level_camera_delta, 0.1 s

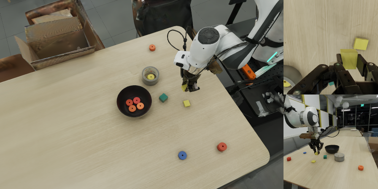R 206 855 479, -3 100 0, 37 1 -93, 28. Camera 958, -1 89 46, 100 1 0

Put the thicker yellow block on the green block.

R454487490499482496472
